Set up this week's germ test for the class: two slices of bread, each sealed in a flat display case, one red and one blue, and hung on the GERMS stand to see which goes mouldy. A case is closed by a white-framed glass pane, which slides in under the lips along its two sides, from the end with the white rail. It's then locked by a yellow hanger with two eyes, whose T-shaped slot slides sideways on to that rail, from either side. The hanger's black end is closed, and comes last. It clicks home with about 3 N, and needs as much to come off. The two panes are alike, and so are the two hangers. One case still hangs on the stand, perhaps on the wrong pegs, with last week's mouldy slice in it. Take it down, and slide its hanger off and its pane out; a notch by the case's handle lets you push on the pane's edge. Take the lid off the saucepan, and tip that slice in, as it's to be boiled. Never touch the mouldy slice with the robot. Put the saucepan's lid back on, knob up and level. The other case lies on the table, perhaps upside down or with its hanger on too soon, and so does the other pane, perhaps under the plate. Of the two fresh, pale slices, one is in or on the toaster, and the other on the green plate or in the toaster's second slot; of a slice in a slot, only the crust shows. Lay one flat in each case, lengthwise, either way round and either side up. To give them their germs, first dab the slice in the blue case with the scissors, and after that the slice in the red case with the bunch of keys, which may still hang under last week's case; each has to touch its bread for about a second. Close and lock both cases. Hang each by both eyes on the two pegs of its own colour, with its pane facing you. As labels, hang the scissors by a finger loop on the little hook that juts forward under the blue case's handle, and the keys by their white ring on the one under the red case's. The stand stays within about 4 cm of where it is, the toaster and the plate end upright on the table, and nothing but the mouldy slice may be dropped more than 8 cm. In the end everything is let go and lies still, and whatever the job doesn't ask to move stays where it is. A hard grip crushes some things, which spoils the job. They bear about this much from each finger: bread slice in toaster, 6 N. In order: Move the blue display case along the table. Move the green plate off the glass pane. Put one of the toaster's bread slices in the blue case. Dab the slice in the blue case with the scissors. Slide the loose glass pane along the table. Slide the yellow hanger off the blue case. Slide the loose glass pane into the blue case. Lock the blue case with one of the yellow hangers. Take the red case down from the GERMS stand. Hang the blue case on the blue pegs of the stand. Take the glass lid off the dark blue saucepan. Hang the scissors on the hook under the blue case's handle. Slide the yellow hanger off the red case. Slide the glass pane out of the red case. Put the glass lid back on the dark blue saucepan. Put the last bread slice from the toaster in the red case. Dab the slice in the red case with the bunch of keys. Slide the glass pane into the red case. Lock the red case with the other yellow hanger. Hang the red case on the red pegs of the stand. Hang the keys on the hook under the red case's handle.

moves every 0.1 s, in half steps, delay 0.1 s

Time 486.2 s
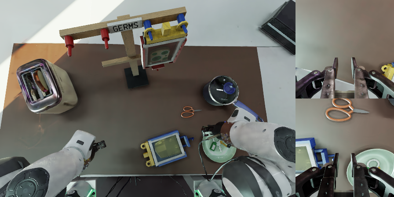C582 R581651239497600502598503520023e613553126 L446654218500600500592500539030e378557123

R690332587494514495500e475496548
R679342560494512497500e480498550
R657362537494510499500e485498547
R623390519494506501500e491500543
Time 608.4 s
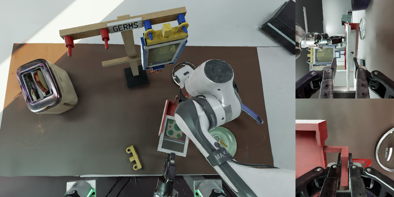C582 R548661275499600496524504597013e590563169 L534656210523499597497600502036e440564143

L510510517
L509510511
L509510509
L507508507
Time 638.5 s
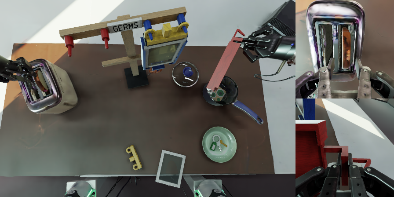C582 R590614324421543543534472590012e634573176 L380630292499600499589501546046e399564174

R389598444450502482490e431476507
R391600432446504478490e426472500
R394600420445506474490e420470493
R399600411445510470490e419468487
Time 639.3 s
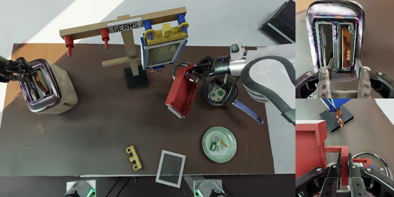C582 R554646304434574513538517591012e615569179 L380630292499600499589501546046e399564174

R449570382456524459490e426466456
R459560381460526457490e431466452
R469550382464528458490e435466447
R479542383470530459490e442466441
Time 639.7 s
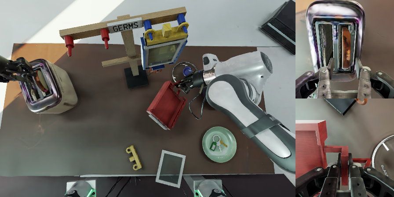C582 R543659289451587501553528580012e605566176 L380630292499600499589501546046e399564174

R486532388474530459490e448468438
R494524391480532462490e457468437
R499518397484532462490e463470436
R504512404488530464490e471472436
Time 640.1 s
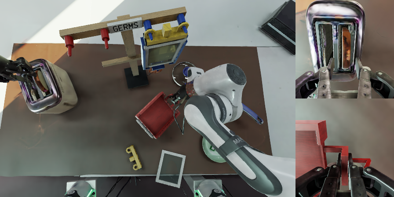C582 R538666274470595495571526566012e597563171 L380630292499600499589501546046e399564174

R508506410492530467490e476474439
R509502416493528471490e482476440
R512498423497526474490e488478442
R514496429498524478490e492480447
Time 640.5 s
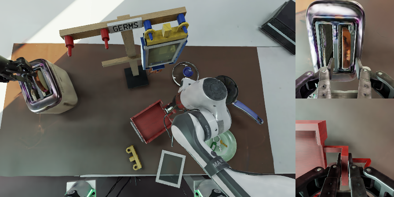C582 R537669263485599494584516552012e592561164 L380630292499600499589501546046e399564174

R515494437498520480490e497482449
R516492443500518484490e499484456
R515490453500514486490e502486460
R516488462501510488490e504488466
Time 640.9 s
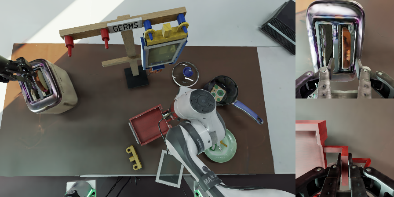C582 R537671255495600495591507541012e591559160 L380630292499600499589501546046e399564174

R515488469501506492490e505490470
R515486477e507490477
R514486481
R514486485
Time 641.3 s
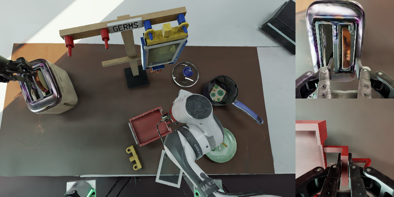C582 R537671253497600496592505538012e590558158 L380630292499600499589501546046e399564174

R512486485
R512486485
R509488487
R505490489
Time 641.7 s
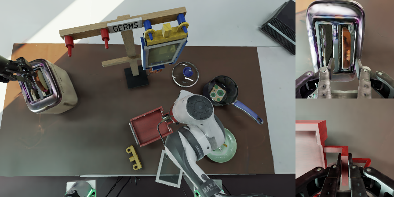C582 R538670252498600496593504538012e591558157 L380630292499600499589501546046e399564174

R503496494
hold
hold
R500504504
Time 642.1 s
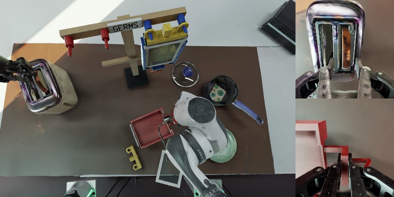C582 R539669251498600496592503538012e591557155 L380630292499600499589501546046e399564174

R498502504
R498502504
R498502504
R498502504
R498502504
R498502504
R498502504
R476516514
R457530525
R436546537502500504490
R424556548
R424558548
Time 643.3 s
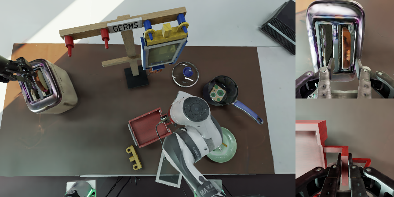C582 R535671252498600496592504539012e589558158 L380630292499600499589501546046e399564174

R443544540
R460542532
R473538525
R482538520
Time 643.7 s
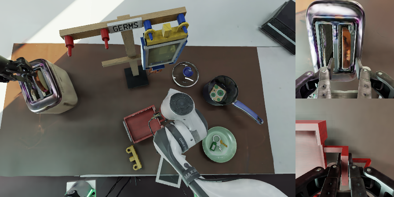C582 R528679256497600495592504539012e585562165 L380630292499600499589501546046e399564174

R484534516502504504490
R485530512
R487528511
R487526511
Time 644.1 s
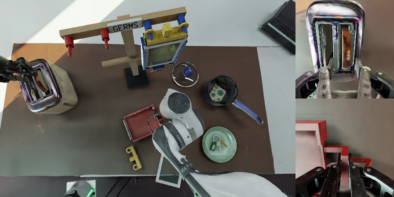C582 R527683257497600495592505539012e584564168 L380630292499600499589501546046e399564174

R487520509
R489520509
R489522507
R489520507
